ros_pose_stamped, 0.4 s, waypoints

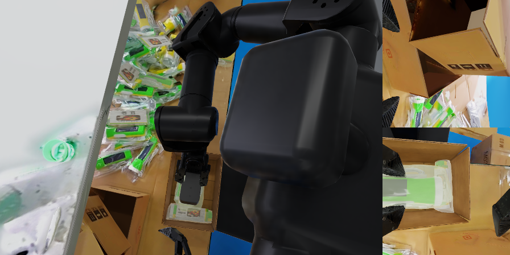R 162 93 229, -5 35 -93, 98 17 2, 41. L 224 301 260, 80 -13 -58, -14 -99 2, 95. Camera 156 101 1065, 7 -22 -97, -94 -33 0
right_pose: {position: {x: 0.1619, y: 0.0926, z: 0.2293}, orientation: {x: -0.632, y: -0.754, z: -0.122, w: 0.133}}
right_gripper: {position: 0.0414}
left_pose: {position: {x: 0.2244, y: 0.3012, z: 0.2596}, orientation: {x: 0.887, y: -0.058, z: 0.455, w: 0.043}}
left_gripper: {position: 0.0946}

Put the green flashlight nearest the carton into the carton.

right_pose: {position: {x: 0.1344, y: 0.1018, z: 0.1749}, orientation: {x: -0.623, y: -0.761, z: -0.116, w: 0.141}}
right_gripper: {position: 0.0223}
left_pose: {position: {x: 0.2243, y: 0.3011, z: 0.2596}, orientation: {x: 0.887, y: -0.059, z: 0.455, w: 0.043}}
